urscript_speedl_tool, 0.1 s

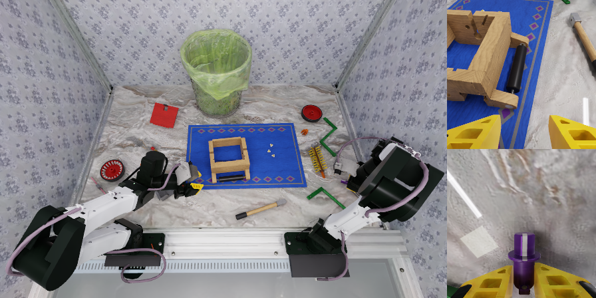R 479 823 323, -4 100 3, 52 0 85, 14. L -92 756 309, 85 47 23, 26 1 -97, 35. Camera 853, -1 87 50, 100 1 0

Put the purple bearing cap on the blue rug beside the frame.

speedl(in_tool([0.113, -0.077, -0.052, 0.02, 0.00, -0.26]), a=5) # right
rq_move(255) # right
speedl(in_tool([0.000, 0.000, 0.000, 0.00, 0.00, 0.00]), a=5) # left
rq_move(158) # left
